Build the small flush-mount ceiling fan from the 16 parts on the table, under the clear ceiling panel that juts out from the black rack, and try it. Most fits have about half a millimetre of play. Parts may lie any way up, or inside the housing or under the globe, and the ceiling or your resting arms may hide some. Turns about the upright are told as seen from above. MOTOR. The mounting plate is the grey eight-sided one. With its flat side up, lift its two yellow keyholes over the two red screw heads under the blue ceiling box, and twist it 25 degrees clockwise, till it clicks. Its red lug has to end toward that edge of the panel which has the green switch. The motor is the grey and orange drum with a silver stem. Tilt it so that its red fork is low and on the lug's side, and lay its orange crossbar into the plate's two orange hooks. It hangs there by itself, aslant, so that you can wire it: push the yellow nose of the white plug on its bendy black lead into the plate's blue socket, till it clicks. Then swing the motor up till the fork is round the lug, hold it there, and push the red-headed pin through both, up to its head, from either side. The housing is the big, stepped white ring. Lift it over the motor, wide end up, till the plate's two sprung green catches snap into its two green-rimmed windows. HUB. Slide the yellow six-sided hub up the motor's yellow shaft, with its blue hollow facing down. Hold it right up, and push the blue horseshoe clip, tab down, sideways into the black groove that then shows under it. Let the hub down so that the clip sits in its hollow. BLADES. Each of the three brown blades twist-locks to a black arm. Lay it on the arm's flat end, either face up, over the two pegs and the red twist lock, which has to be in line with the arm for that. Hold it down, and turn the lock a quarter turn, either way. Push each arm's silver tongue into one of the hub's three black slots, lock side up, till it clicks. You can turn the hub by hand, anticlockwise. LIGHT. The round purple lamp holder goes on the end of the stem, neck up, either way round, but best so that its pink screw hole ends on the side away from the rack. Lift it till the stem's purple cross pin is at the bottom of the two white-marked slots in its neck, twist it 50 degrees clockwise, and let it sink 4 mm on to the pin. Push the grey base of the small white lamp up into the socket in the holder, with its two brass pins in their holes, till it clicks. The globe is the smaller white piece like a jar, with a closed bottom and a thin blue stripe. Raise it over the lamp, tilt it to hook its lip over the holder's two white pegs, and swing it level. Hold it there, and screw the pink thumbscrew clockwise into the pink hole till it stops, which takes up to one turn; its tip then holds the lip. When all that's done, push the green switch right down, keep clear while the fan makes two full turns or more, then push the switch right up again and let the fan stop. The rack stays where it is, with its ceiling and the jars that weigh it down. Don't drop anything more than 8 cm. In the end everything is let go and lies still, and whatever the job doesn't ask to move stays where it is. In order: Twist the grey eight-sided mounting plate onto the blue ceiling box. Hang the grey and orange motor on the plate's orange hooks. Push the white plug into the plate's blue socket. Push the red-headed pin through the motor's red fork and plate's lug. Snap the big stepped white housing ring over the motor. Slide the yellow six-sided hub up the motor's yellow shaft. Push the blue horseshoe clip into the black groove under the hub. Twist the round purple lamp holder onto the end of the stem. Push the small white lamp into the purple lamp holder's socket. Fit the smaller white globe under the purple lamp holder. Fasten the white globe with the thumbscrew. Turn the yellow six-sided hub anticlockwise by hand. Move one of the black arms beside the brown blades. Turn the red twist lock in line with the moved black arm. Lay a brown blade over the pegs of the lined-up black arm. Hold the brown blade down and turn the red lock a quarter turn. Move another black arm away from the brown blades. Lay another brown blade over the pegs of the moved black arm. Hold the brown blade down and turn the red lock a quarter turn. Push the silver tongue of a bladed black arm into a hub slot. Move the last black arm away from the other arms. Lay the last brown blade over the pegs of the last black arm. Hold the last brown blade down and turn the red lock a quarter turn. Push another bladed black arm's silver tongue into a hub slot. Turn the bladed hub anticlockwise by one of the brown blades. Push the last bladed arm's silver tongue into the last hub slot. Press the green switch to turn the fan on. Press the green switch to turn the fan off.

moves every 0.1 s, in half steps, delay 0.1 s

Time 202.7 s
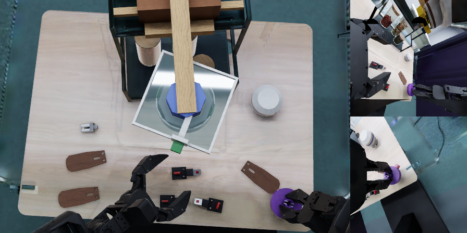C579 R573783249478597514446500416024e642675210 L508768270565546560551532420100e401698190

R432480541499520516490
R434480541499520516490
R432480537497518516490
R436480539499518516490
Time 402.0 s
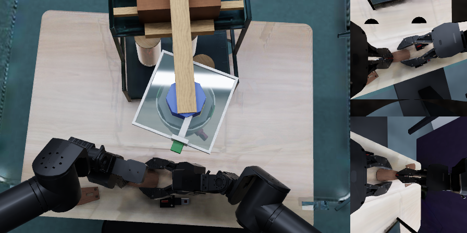C579 R481797266418558504505500600049e591719210 L471796267520598493465500406006e398696225

L498502502500540500496
L498502504500540500496
L500502504500540500496
L502502504500540500496
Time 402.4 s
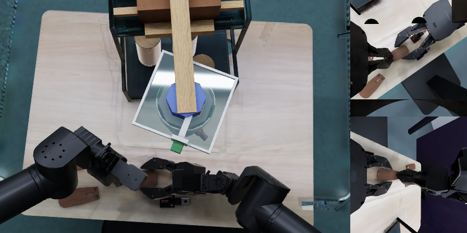C579 R481797266418558504505500600049e591719210 L470796267517598487439500421006e399695230

L502502504500538500496
L502502504500538500496
L502502504500540500496
L502502504502540500496
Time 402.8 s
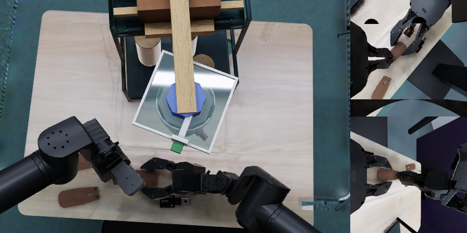C579 R481797266418558504505500600049e591719210 L470796267513598483419500441006e402696235

L502502504502540500496
L502502504500540500496
L502502504500540500496
L502502504500540500496
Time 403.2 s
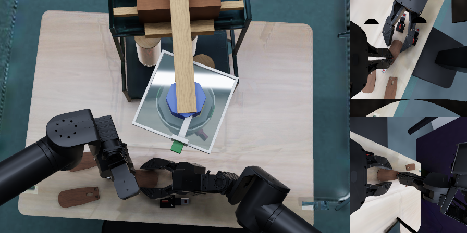C579 R481797266418558504505500600049e591719210 L470796267508598480406501467005e406697241

L502502504500540502496
L502502504500540502496
L502502504500540500496
L502500502502540500496
